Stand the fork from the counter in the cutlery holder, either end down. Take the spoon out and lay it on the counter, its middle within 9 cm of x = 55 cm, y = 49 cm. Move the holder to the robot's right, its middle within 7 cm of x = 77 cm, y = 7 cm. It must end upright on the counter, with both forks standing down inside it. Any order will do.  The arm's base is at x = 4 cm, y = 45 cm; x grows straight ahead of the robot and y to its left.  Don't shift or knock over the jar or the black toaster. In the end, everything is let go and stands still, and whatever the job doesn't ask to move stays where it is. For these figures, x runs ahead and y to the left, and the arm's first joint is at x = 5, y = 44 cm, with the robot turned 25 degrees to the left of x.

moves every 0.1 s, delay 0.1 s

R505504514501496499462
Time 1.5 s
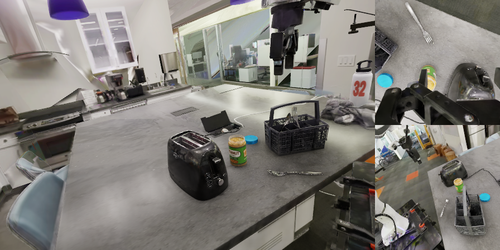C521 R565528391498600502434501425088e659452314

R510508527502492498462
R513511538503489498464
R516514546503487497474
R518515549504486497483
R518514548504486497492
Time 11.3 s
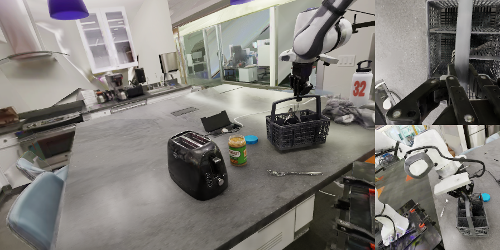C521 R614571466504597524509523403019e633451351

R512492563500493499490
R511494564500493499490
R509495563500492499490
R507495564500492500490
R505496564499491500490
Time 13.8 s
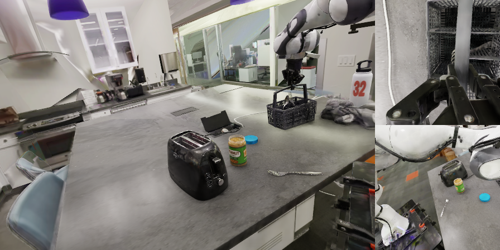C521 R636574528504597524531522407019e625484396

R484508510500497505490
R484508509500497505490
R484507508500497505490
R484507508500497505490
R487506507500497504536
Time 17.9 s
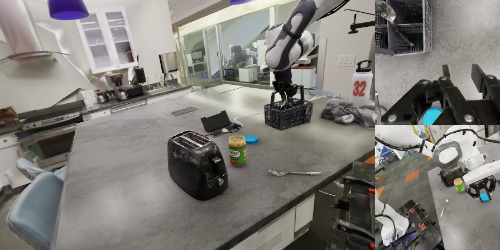C521 R611578484526595519532511406035e613461368

R489509457503503496500
R490506466503502498500
R489507465503502498500
R489507464504502497500
R488510459504503496500
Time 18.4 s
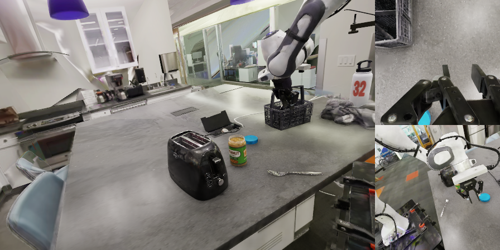C521 R608582472533593519531508405035e613459363

R489507467503502498500
R488508465503502498500
R489509464503503497500
R488511459502503496500
R491507467502503497500
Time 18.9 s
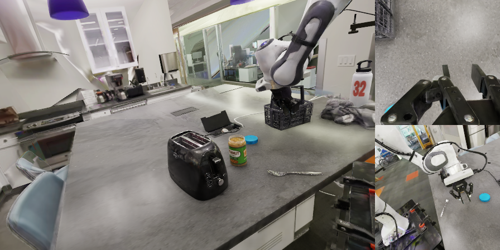C521 R604588459539590519530507405035e612457359

R490507466502503497500
R490508465502503496500
R488511460502503495500
R490507468502502497500
R489509467502502497500
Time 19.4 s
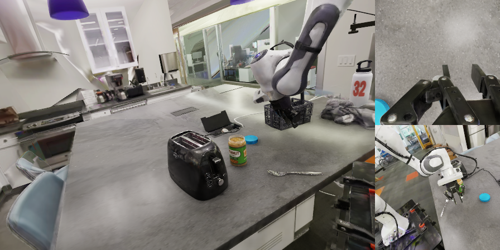C521 R600594446546587518528505404035e609457356

R489511466502503496500
R487514461502503495500
R489510470502503496500
R488512471502502495500
R489515471503503494500
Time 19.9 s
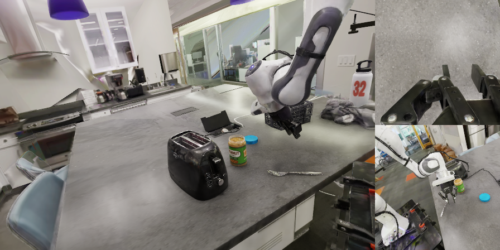C521 R595599433551585516527502404035e606457353

R487519466503503494500
R489516474503503495500
R488517473502503495500
R487519471502504494500
R485520468502504494500
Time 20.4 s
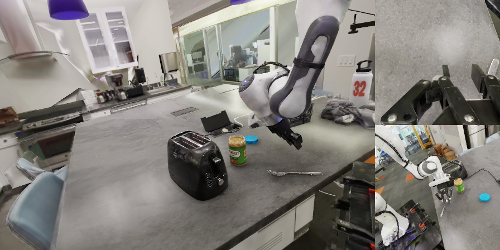C521 R592605422557581516526501403035e601459351

R486517474502504495500
R486516478502503496500
R487514483502504497500
R488512486502504497500
R489510488502504497500
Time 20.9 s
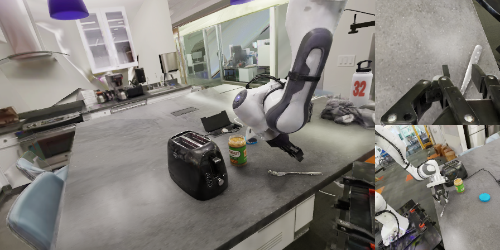C521 R588611412562577515525499403035e594463350

R489508490502503497500
R490507492503503498500
R491506493503503498500
R492506493503503499500
R492506493502503499500
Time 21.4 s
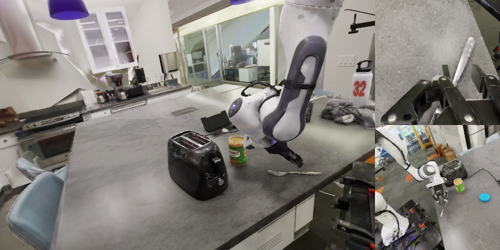C521 R586614408564575515524498403035e590465349

R492506493502503499500
R493504496502503499500
R494502498502503499500
R495501500502503500500
R495501500502503500500
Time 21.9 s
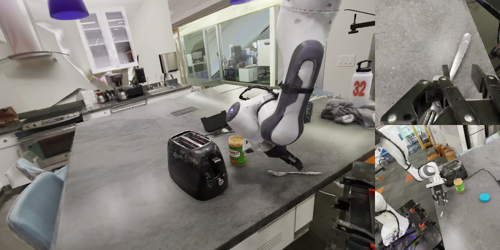C521 R585615406565574514524498403035e588467349

R495500500502503500500
R496500500502503500500
R496501500
R497501500
hold
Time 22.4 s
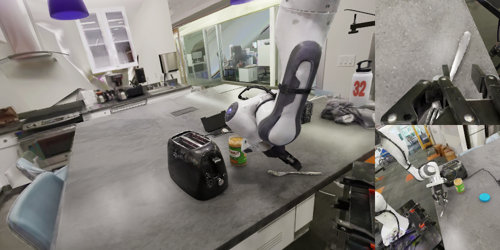C521 R584615406566574514521499402035e588467349

hold
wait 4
R500502501
R499505502
R499507503
R498510505
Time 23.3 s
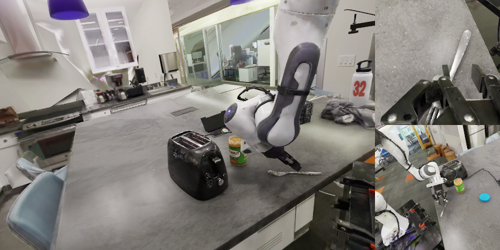C521 R584616406566574514521500402035e587468349

R497511505
R497513506
R496513506
R496514507
R496514507
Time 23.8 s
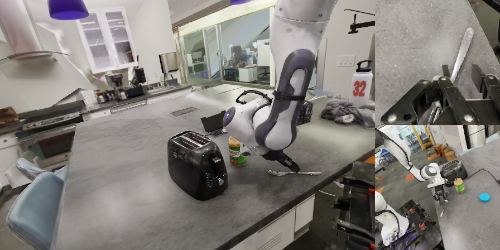C521 R583618407567573514521500402035e584470349

R496515507
R497513507
R498513505
R498513504
R498514503
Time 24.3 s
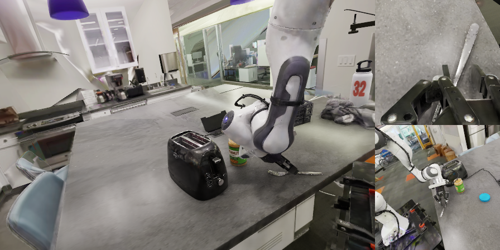C521 R583621408568572514521500402035e582473350

R498515503
R498515503
R498515503
R498514503
R498514503
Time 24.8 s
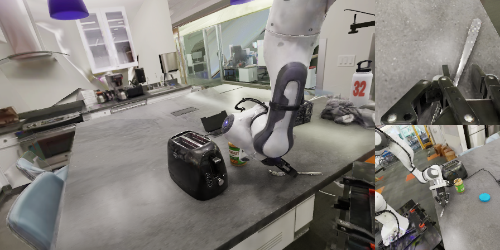C521 R582624408568572514521500402035e580475350

R500500500500500500500
hold
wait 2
R501500501500500500465
R501500501500500500465
R501500501500500500467
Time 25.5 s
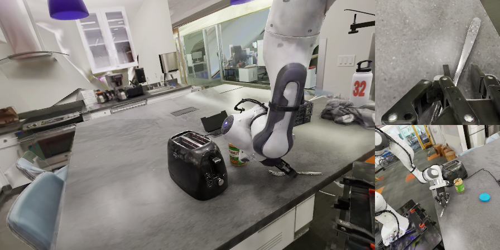C521 R582624408568572514521500402028e580475350

R500501501500500500476
R500501501500500501486
R500501501500500501493
R501501502500500501493
R501501502500499501493
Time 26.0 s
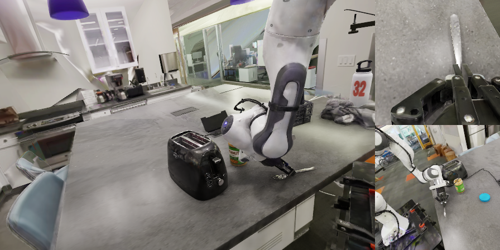C521 R582624408568572514520500402007e580475351

hold
hold
hold
hold
hold
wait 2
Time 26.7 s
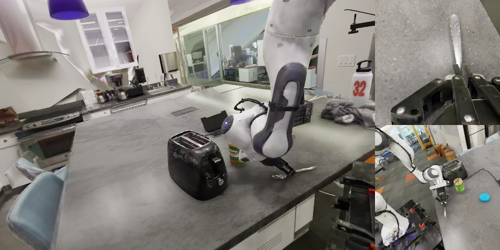C521 R583624408568572514521500402007e580475351

hold
hold
R500483499
R500466499
R499447510501503504493
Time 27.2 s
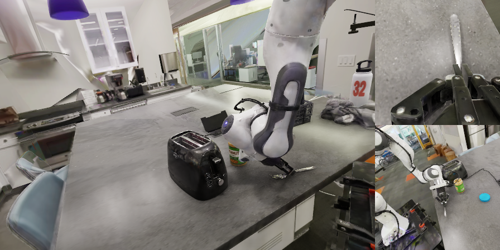C521 R582623409568572515522500402007e581474351

R499432520503507507493
R506426531504511512493
R514426536505513515493
R524432538505514517493
R531438538506514518493
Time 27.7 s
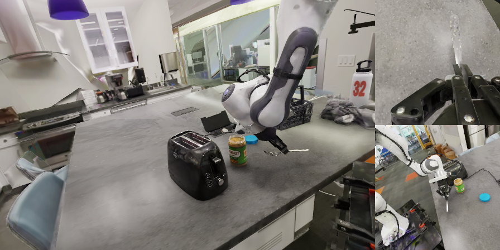C521 R581604421559579514511509401007e595463351

R534445538506514519493
R534451539506514520493
R531459534505512518493
R528466531505510516493
R525471527504508515493
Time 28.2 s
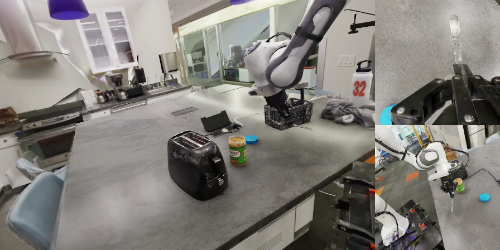C521 R594586439543590513488519403007e616453351

R515480516502505510493
R515482517502504510493
R515482519502505511493
R519480525503506513493
R515484518501505510493
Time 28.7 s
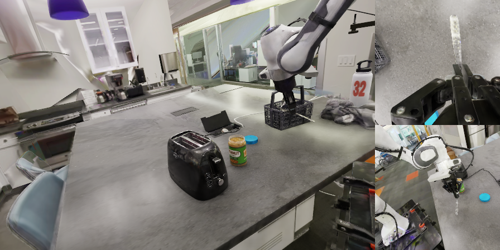C521 R602578449532594516476524406007e626451350

R517483521501505511493
R516482524502506512493
R518480531503507513493
R514483524502505510493
R515483526502505510493
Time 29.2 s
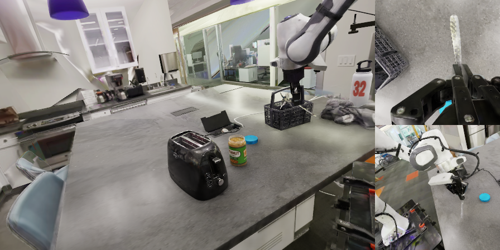C521 R610573459521596518463525410007e631451350

R515483528502505511493
R519482533503506513493
R515486527502504510493
R517487530503505509493
R517489533503505509493
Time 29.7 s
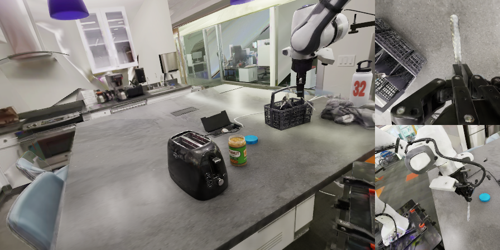C521 R618568468509597521452523416007e633451351

R519488539504506511493
R515492532503504507493
R517492535503504507493
R516492537504505508493
R519491543505506511493
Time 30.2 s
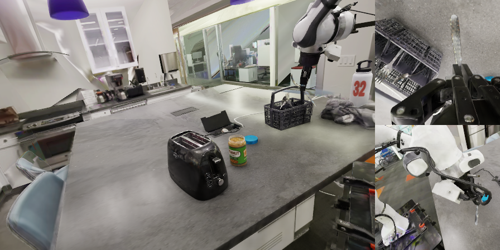C521 R626564478499597526441520422007e632452354

R514493535504503507493
R514494537504503508493
R512494540504504509493
R513493545505505511493
R509496536503503508493
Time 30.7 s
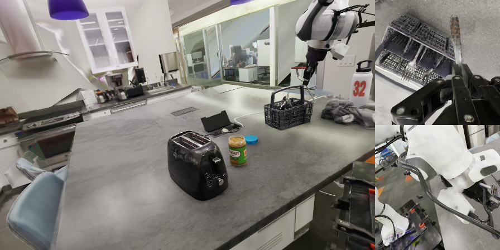C521 R635561489490594532430517430007e629454360

R509497537503502508493
R507498540503503510493
R509497545504504512493
R505498537503501509493
R505499539504501510493
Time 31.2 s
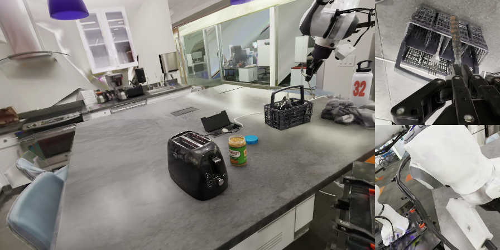C521 R644559501484591539421512439007e628459369

R504500543504502511493
R504500546505502512493
R502500539504501510493
R499502537504500509493
R495502534504499508493
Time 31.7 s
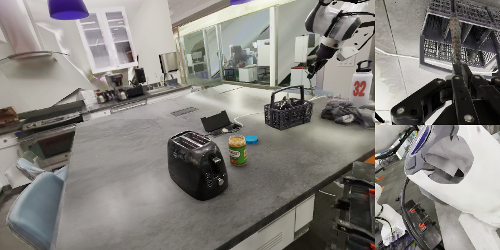C521 R652559512478587545415506448007e630464378

R492501532504498508493
R491501529504497507493
R490501526503497506493
R488500523503496505493
R486500521503496505493
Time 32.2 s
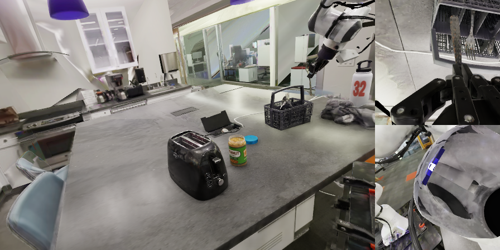C521 R657560520475584549412502452007e632469383

R485499520503496505493
R485500519503496505493
R486500518503496505493
R485500515502495504493
R483499512502495503493
